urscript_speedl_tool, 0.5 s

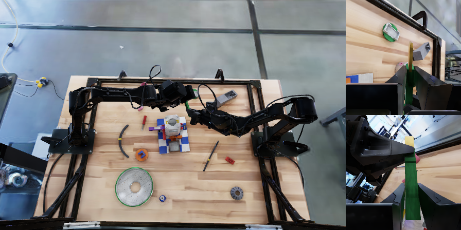R 83 872 430, -77 25 58, 56 71 44, 16. L 58 851 481, 56 70 45, 76 -65 6, 10. Camera 1024, 1 91 42, 100 -1 0

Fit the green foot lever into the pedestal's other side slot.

speedl(in_tool([0.000, 0.000, 0.000, 0.00, 0.00, 0.00]), a=5) # right
rq_move(255) # right
speedl(in_tool([0.000, -0.001, 0.001, 0.00, -0.01, 0.01]), a=5) # left
rq_move(175) # left
